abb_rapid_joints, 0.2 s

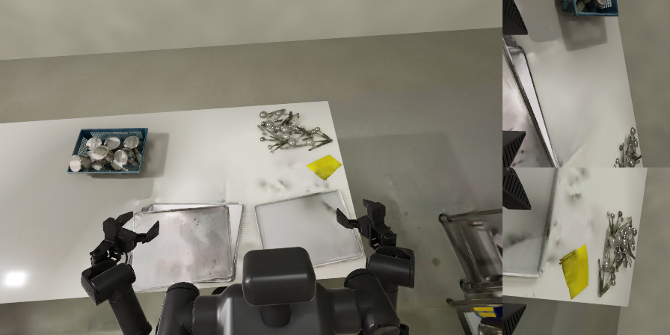R joints 29 -10 -35 -154 -4 67 44, 368 -352 143, 78 20 -60, 25 -97 0, 108. L joints 21 23 49 -129 2 49 -68, 376 450 150, 76 -30 -58, -39 -92 -2, 108. Camera 6 39 1219, 46 -1 -89, -7 -100 -2
T_ROB_R: MoveAbsJ [28.6,-10.1,-35.1,-154.3,-4.4,67.0,43.5], vmax, fine, tool0;
T_ROB_R: g_MoveTo 107.8;
T_ROB_L: MoveAbsJ [21.1,22.6,48.8,-128.5,1.8,49.1,-67.5], vmax, fine, tool0;
T_ROB_L: g_MoveTo 107.8;

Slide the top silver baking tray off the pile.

T_ROB_L: MoveAbsJ [21.0,23.2,47.8,-128.1,1.7,49.1,-67.6], vmax, fine, tool0;
T_ROB_L: g_MoveTo 102.7;
